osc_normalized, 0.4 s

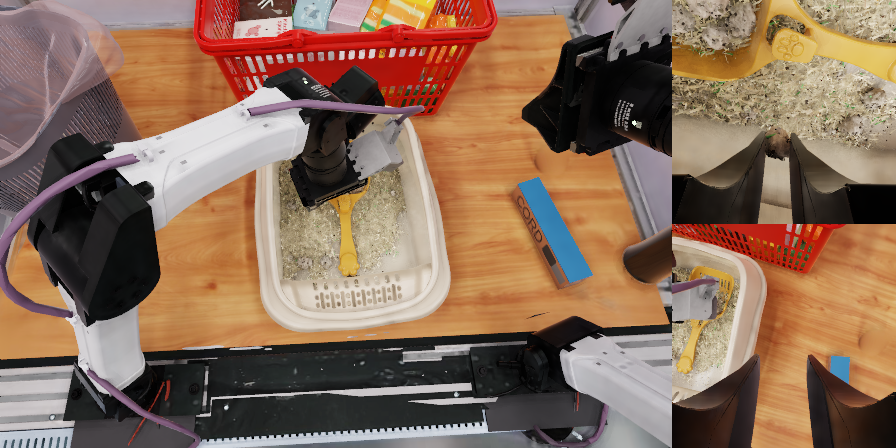R 241 -230 351, 81 26 -52, 31 -95 0, 31. L 274 28 87, 9 -11 -99, -95 -32 -5, 19. Camera -34 5 717, 38 -2 -92, -5 -100 0

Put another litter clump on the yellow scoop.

[0.000, 0.000, 0.000, 0.000, 0.000, 0.000, 0.26, 0.226, -0.127, -0.002, -0.179, -0.194, -0.237, 1.00]
